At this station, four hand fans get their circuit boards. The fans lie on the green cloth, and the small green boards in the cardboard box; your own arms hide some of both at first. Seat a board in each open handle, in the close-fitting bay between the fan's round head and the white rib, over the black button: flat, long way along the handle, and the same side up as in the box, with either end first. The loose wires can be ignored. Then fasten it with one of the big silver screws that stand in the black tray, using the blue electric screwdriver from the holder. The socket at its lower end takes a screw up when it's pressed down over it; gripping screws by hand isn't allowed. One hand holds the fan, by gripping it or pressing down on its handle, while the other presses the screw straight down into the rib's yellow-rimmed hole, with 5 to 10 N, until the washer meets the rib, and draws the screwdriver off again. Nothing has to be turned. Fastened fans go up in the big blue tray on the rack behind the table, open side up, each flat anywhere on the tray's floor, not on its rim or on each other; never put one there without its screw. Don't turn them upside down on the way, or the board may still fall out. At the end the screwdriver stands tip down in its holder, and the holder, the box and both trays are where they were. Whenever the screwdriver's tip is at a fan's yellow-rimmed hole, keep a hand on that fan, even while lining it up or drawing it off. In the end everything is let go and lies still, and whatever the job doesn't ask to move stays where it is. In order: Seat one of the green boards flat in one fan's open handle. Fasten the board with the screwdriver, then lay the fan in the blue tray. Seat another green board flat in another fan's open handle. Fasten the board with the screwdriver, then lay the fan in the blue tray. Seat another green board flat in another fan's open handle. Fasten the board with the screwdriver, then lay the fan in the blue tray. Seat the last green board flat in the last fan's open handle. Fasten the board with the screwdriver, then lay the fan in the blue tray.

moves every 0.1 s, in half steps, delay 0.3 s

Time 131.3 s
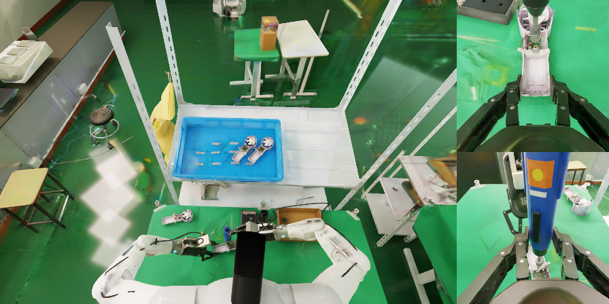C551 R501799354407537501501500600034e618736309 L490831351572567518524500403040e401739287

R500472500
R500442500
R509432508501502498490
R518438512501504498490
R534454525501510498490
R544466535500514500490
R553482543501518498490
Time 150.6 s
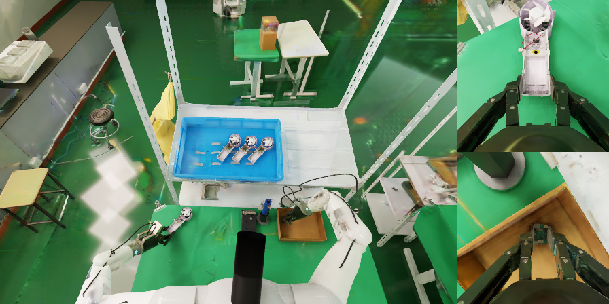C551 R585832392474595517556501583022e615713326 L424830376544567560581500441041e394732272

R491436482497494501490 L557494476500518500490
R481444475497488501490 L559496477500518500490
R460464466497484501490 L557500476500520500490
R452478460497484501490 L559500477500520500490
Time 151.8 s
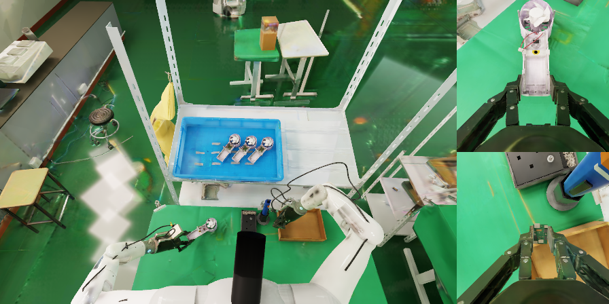C551 R565812376469595504534507594022e618703325 L455824364562567541555501417041e393729275

R439500466499480502490 L563500478500520500490
R438500470500480500490 L562498479500520500490
R436502473500482500490 L563498478498520499490
R434502477499480502490 L563498478501520498490
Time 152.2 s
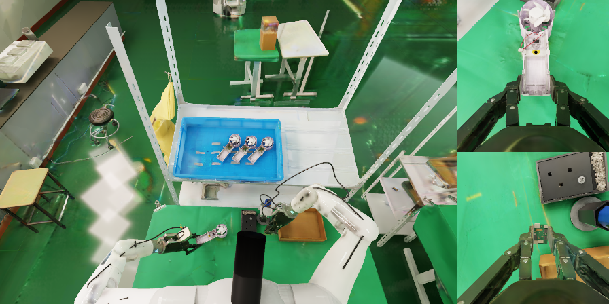C551 R555812368469595499523509597022e615703328 L466824360566567534545500411041e394731277

R433502481502480501490 L561506478501518498490
R431502480502482501490 L560512475500518500490
R432504483502482501490 L544532484500514500490
R431504487502482501490e452518525 L529548493500508500490
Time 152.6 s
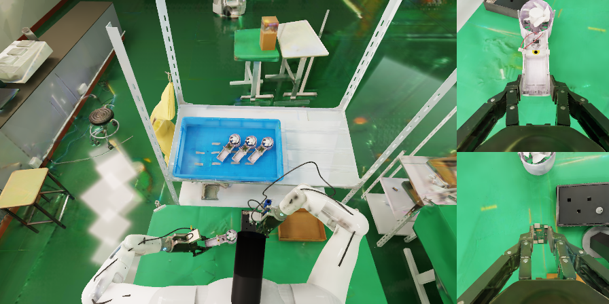C551 R540812363468595494508509599022e608704333 L479824355571567524531501405041e397734283

R431506487502482501490e447518525 L512536496
R431504487504482501490 L508512496
R431504487504482501490
R430504486504482501490
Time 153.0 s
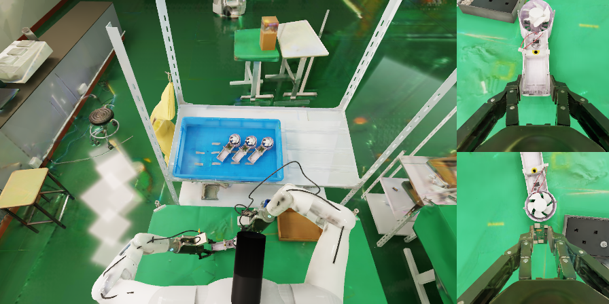C551 R526813360468594491495508600022e600706338 L487830352572567518524501403041e401739287

R458502494503490499490
R466510496503492499490
R467518499506492499490
R461518493504490501490
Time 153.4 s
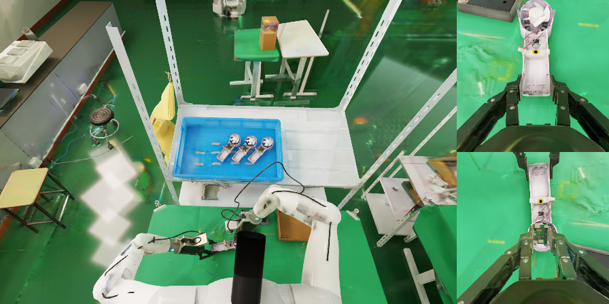C551 R513814357469594490484505599022e590708342 L487831352572567518523501403041e401740287

R480512494503494499490
R491516499
R496520499
R495522497
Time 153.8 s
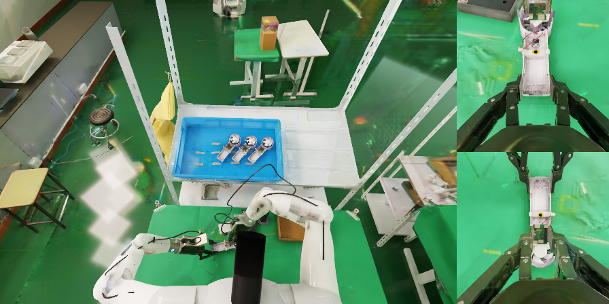C551 R507816356469595491479502598022e584709343 L487831352572567518523500403040e401740287

R496518499
R496516499503498499490
R497516501
R496516499
